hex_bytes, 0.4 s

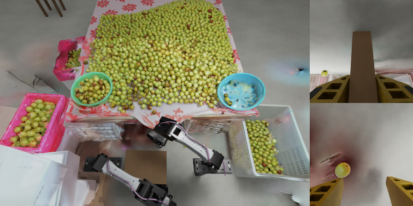R 31 1286 379, 3 93 36, 90 13 -41, 58. L 30 1290 66, 2 79 62, -100 0 3, 28. Camera 1364, -1 88 48, 100 1 0

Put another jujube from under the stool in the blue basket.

78F5CB8208278F2686641800800800800800800D10
